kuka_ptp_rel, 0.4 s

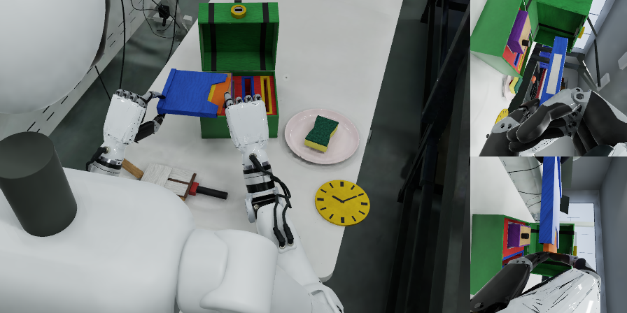R joints -18 -19 32 -88 68 6 -46, 493 -86 197, 84 51 -18, 15 9 98, 0, tips 10 116 188, 7 149 196, -6 116 148, -24 121 145, -43 126 152. L joints -17 20 -46 -96 -60 24 49, 458 43 196, 71 -70 -10, 21 6 98, 21, tips 36 107 188, 39 161 196, 43 120 148, 60 122 142, 74 130 132. Camera -249 -266 938, 62 13 -77, 21 -98 0

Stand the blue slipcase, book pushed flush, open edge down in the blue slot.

R: PTP_REL {A1 -0.15, A2 0.94, A3 0.59, A4 0.02, A5 0.72, A6 0.71, A7 0.39}
L: PTP_REL {A1 0.03, A2 -0.01, A3 0.13, A4 0.05, A5 0.02, A6 0.05, A7 0.07}
L: GRIP(0.0)
